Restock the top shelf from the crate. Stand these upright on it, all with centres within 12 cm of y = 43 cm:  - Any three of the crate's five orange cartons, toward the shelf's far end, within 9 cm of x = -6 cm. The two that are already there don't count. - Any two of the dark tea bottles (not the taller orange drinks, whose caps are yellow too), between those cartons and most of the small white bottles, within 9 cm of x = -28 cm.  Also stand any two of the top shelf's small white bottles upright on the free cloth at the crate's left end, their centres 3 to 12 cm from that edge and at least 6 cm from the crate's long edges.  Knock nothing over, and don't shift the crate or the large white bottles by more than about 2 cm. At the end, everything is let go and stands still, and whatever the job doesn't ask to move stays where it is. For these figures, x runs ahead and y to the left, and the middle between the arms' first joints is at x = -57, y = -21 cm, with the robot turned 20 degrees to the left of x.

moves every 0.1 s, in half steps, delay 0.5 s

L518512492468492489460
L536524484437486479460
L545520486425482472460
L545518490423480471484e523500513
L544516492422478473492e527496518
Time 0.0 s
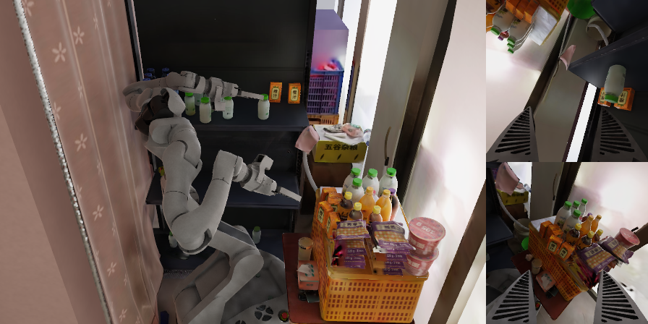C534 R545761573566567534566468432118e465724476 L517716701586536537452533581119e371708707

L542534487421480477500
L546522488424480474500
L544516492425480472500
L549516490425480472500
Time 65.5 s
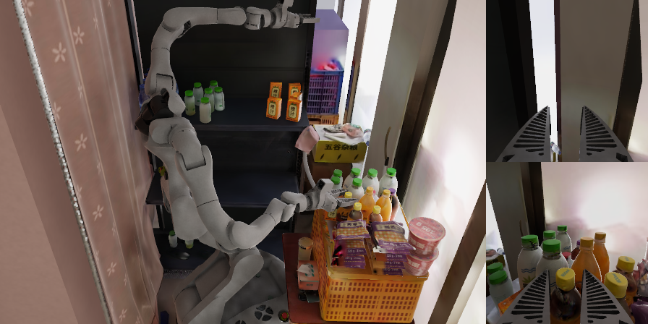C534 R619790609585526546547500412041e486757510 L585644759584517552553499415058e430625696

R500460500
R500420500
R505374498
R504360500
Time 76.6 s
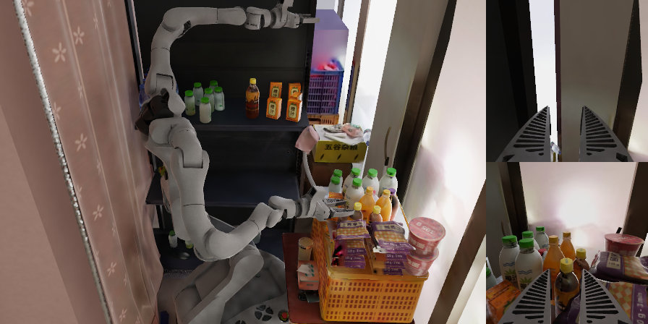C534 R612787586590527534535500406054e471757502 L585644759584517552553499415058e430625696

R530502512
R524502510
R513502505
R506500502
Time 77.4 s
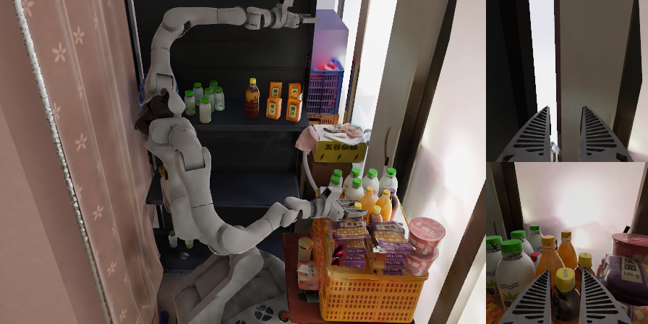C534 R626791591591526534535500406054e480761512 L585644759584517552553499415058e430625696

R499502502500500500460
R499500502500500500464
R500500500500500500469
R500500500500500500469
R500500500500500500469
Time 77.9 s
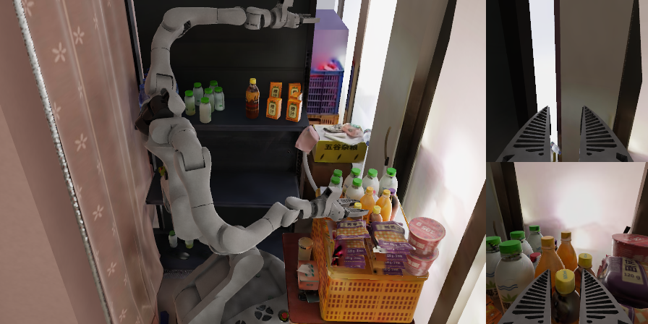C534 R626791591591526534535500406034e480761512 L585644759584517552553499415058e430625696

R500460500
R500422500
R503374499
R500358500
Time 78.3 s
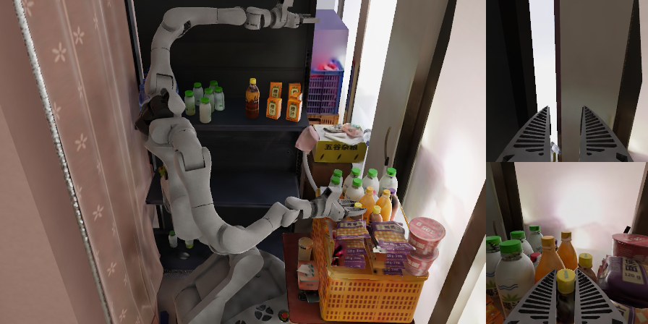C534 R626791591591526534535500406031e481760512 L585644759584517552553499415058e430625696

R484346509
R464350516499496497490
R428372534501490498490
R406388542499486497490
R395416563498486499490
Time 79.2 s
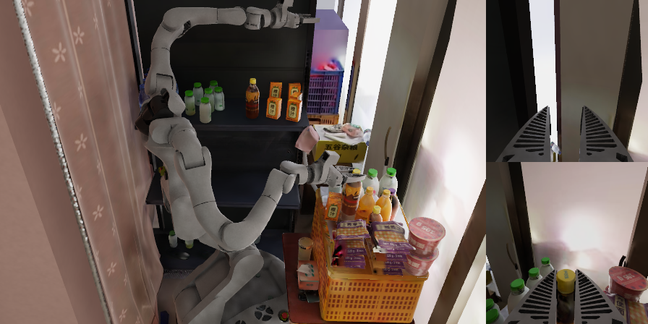C534 R614745596589526538539501408031e490753507 L585644759584517552553499415058e430625696

R455430628501468496490
R457426629503470497490
R459422630503470497490
R456422631503470497490
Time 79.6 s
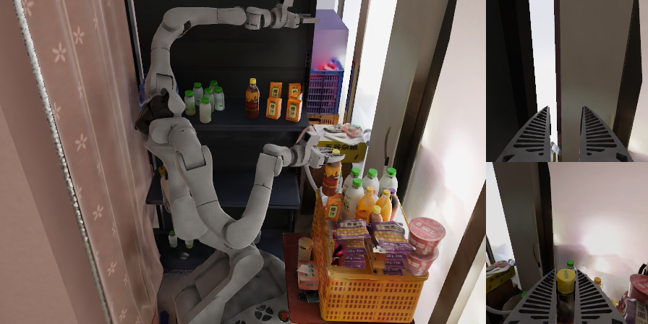C534 R596734616581527552554500416031e497752512 L585644759584517552553499415058e430625696

R456420631503470497490
R442428628503470499490
R431432623503470499490
R404450606503472499490
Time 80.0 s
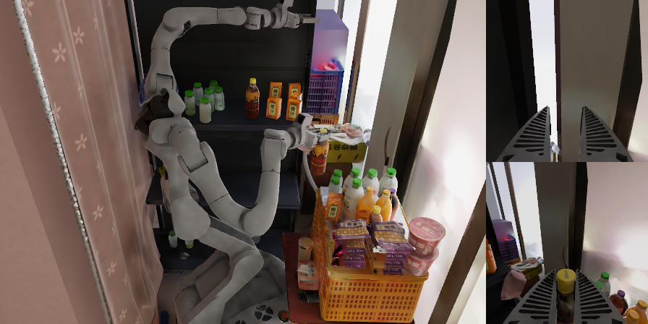C534 R586724642567528569572500430031e511747524 L585644759584517552553499415058e430625696

R384464591503472499490
R367482578503474499490
R363488568503474499490
R357492565502474501490
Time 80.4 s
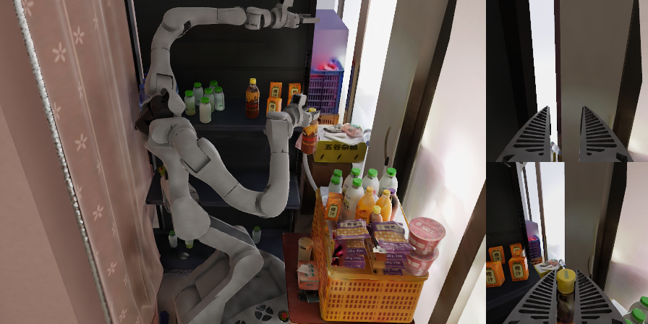C534 R575713667552527581584500446030e521741540 L585644759584517552553499415058e430625696

R360492564502476501490
R360490564502476501490e496494548
R360488564502476501490e495490550
R364482564504476500490
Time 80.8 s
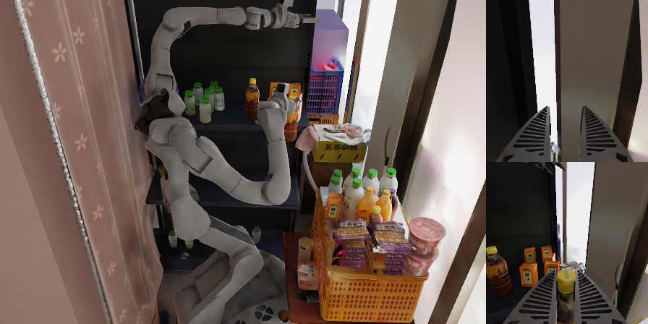C534 R551710684536527589593500462030e522739552 L585644759584517552553499415058e430625696

R362484563504476501490
R373486574504476501490
R383484587504476501490
R420484612502490501490
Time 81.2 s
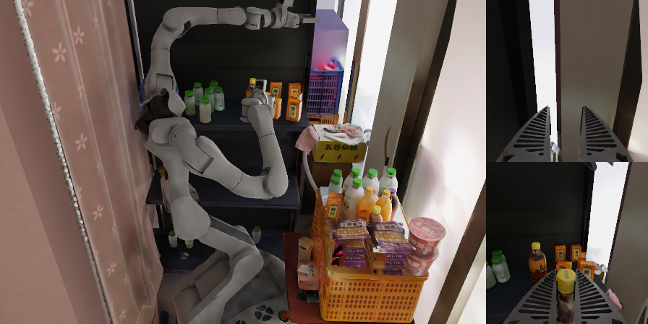C534 R524711696521527594598499478030e520740562 L585644759584517552553499415058e430625696

R455482633
R481480643504506500490
R496482643504508501490e449454589
R500492618504506501490e457460569
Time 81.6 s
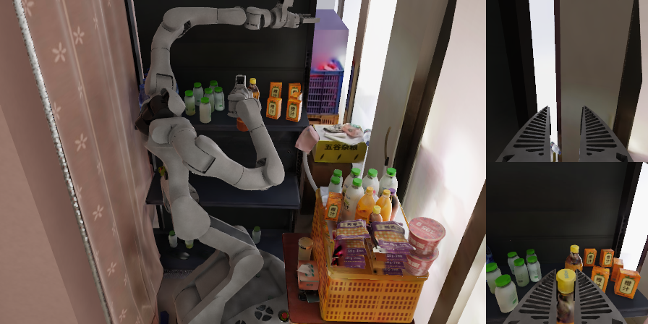C534 R498712711504527596600500496030e516737575 L585644759584517552553499415058e430625696

R495504593504504501490
R497518555
R500524528
R500526511
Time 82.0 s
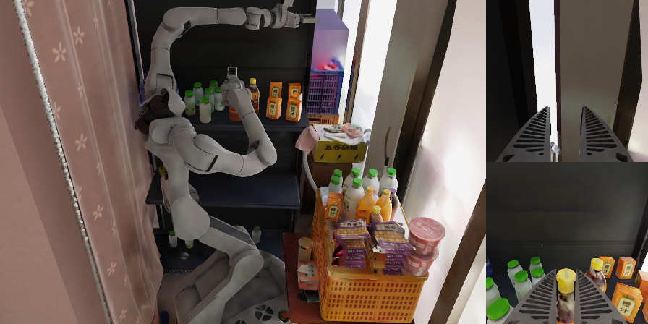C534 R494712739508527596600499492030e509731591 L585644759584517552553499415058e430625696

R501524503e511502489
R504516501e515498489
R506506500
R506500500
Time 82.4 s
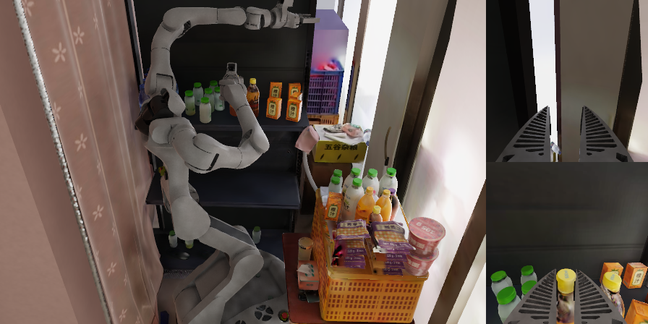C534 R493716751509526596600499491030e505727598 L585644759584517552553499415058e430625696

hold
hold
hold
hold
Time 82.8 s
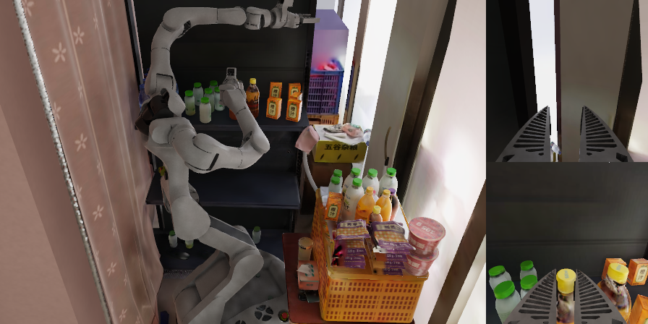C534 R493721752509526596600499491030e505728597 L585644759584517552553499415058e430625696

R498498499499500502527
R498498499499500502527
R498498499500500500524
hold
hold
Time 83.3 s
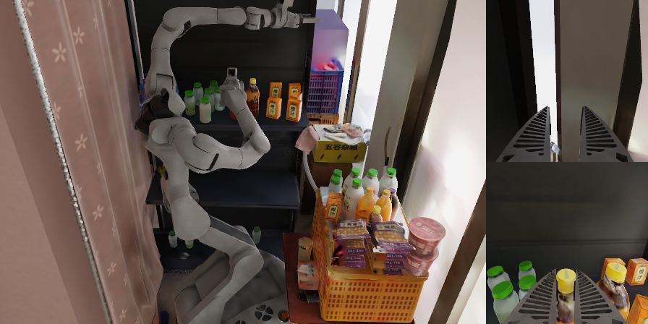C534 R494721752509526596600500490030e506729596 L585644759584517552553499415058e430625696

hold
hold
R497488469
R493476437
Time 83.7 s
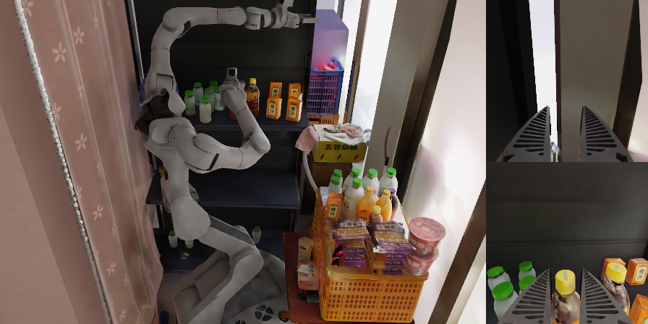C534 R493721752509526596600500491054e506729596 L585644759584517552553499415058e430625696

R493474415
R493476409
R495480422
R497486438
R497492454
R498494462
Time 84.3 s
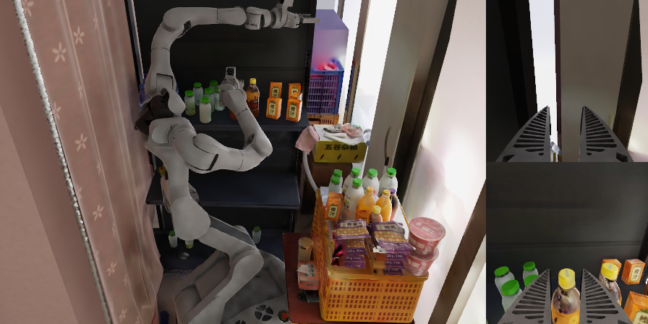C534 R492715742509525596600500490054e509730592 L585644759584517552553499415058e430625696

R499496471e491516496
R500498478e487516499
R496504490
R495502496
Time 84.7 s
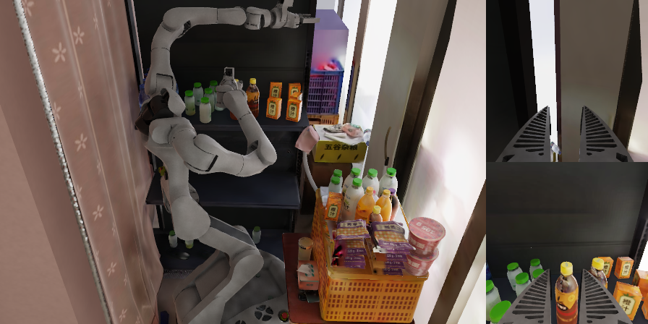C534 R491711728509525596600500490054e511734587 L585644759584517552553499415058e430625696

R497502497
hold
hold
R500504500
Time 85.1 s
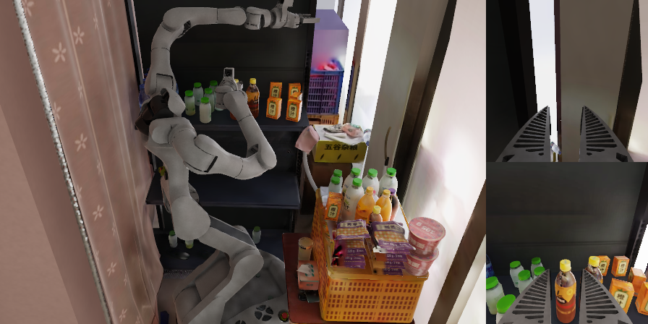C534 R491710724510525596600499490054e511735586 L585644759584517552553499415058e430625696

hold
hold
hold
hold
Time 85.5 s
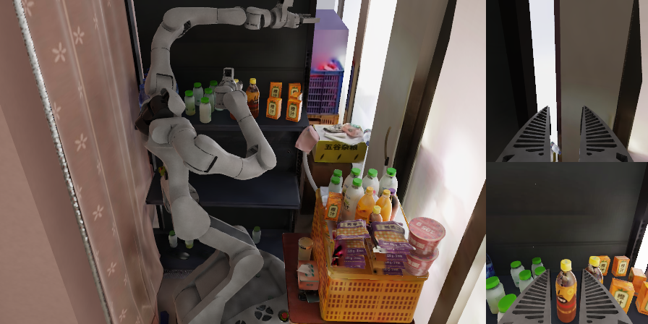C534 R491710724510525596600499490054e510735586 L585644759584517552553499415058e430625696

hold
hold
hold
hold
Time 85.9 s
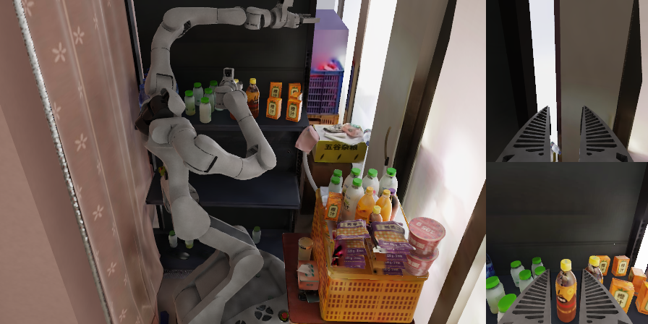C534 R491710724510526596600499490054e510735586 L585644759584517552553499415058e430625696

hold
hold
hold
hold
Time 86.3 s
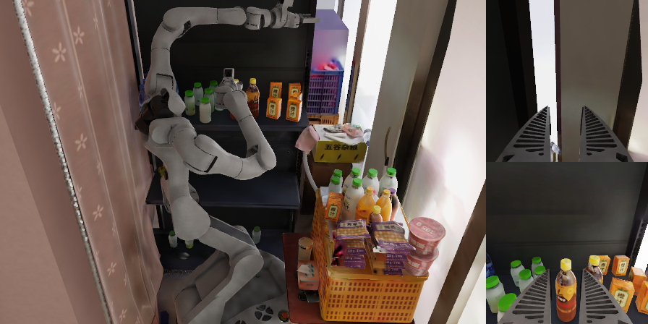C534 R491710724509526596600500490054e510735586 L585644759584517552553499415058e430625696

hold
hold
hold
hold
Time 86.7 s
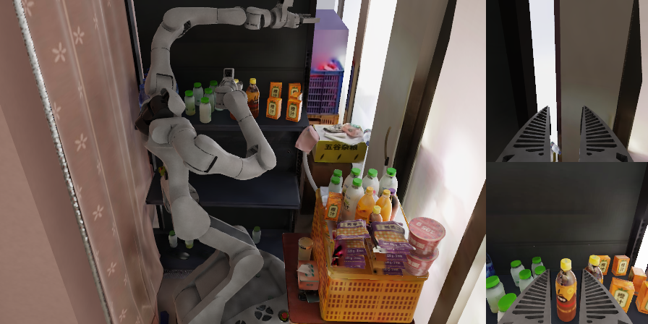C534 R491710724509526596600500490054e510735586 L585644759584517552553499415058e430625696

done
